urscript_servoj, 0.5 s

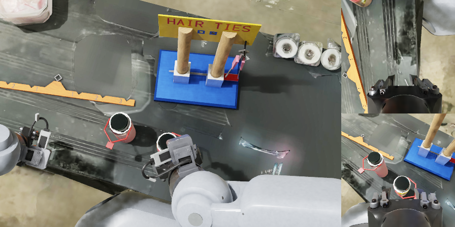R joints -2 56 -84 120 100 -13 59, 287 7 203, 36 25 -90, 57 -82 0, 58. L joints 75 -30 9 -103 34 34 40, 227 359 62, 15 10 -98, -99 4 -14, 36. Camera 165 -23 1134, 21 6 -98, 26 -97 0
servoj([-0.0429, 0.9857, -1.4709, 2.0964, 1.7538, -0.2246, 1.0272]) # right
rq_move(90) # right
servoj([1.3041, -0.5283, 0.1652, -1.7935, 0.5873, 0.5926, 0.6986]) # left
rq_move(152) # left

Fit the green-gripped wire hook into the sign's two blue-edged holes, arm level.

rq_move(89) # right
servoj([1.1818, -0.5618, 0.2662, -1.7320, 0.8580, 0.6154, 0.9340]) # left
rq_move(151) # left
